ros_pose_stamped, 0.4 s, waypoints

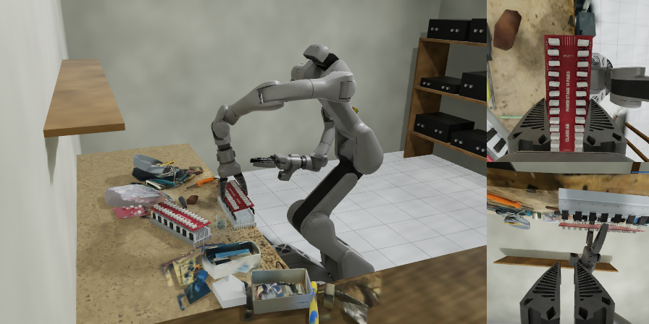R 260 -128 200, 99 -1 13, 2 100 -7, 34. L 402 -21 88, -17 4 -98, -98 5 18, 105. Camera 980 1686 915, -32 -88 -34, -94 34 0
right_pose: {position: {x: 0.2603, y: -0.1284, z: 0.2001}, orientation: {x: -0.020, y: 0.659, z: -0.031, w: 0.751}}
right_gripper: {position: 0.0337}
left_pose: {position: {x: 0.4020, y: -0.0206, z: 0.0884}, orientation: {x: 0.687, y: -0.722, z: -0.073, w: 0.051}}
left_gripper: {position: 0.1053}

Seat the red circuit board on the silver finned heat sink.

right_pose: {position: {x: 0.2604, y: -0.1285, z: 0.2001}, orientation: {x: -0.020, y: 0.659, z: -0.030, w: 0.751}}
right_gripper: {position: 0.0344}
left_pose: {position: {x: 0.3982, y: -0.0202, z: 0.0769}, orientation: {x: 0.689, y: -0.723, z: -0.054, w: 0.027}}
left_gripper: {position: 0.0993}
